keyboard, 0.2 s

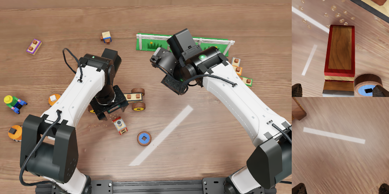R 86 738 329, -21 94 28, 54 -13 83, 58. L -109 804 224, 12 96 -24, 86 2 51, 59. Camera 903, 0 94 33, 100 0 0

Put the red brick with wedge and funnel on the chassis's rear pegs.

R> x1 L> d2 f17 s7 k1 x1
